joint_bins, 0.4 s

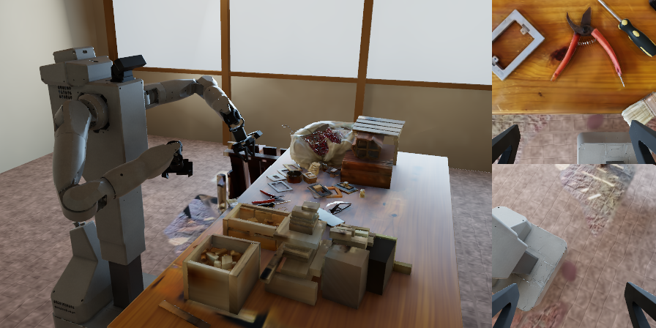R joints -44 -45 61 126 -12 -40 71, 329 30 153, -30 57 -77, 88 47 0, 89. L joints 95 70 -104 -117 139 33 -59, 569 289 190, 43 0 -90, 1 -100 0, 89. Torso joints -300. Base. Head 0 58. Camera 1305 -1530 871, -36 87 -34, 92 38 0

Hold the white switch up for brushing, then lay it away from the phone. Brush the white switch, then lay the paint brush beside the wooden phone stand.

128 128 128 128 128 128 128 252 128 128 128 128 128 128 128 253 128 144 131 127 128 128
